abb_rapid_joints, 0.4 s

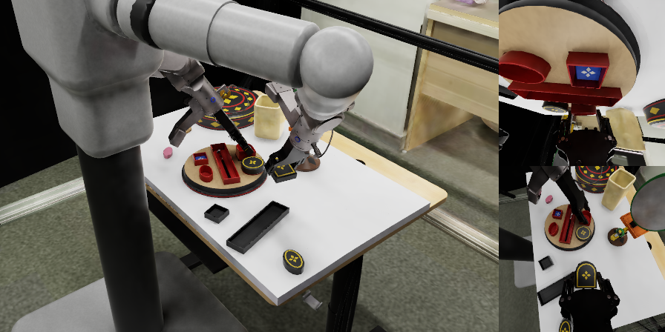R joints 88 73 -128 -112 43 14 25, 312 -192 121, 12 52 -85, 97 -23 0, 52. L joints -14 28 54 -104 113 -42 -41, 372 24 53, 47 -30 -83, 38 92 -12, 57. Camera -359 -932 783, 51 66 -55, 79 -61 0
T_ROB_R: MoveAbsJ [87.8,72.7,-128.5,-111.9,42.5,14.2,25.1], vmax, fine, tool0;
T_ROB_R: g_MoveTo 52.0;
T_ROB_L: MoveAbsJ [-14.1,28.5,54.2,-103.6,112.6,-42.4,-41.5], vmax, fine, tool0;
T_ROB_L: g_MoveTo 57.4;

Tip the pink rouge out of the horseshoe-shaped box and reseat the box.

T_ROB_R: g_MoveTo 10.8;
T_ROB_L: MoveAbsJ [-15.0,29.0,54.0,-102.6,112.4,-42.5,-40.4], vmax, fine, tool0;
T_ROB_L: g_MoveTo 16.1;
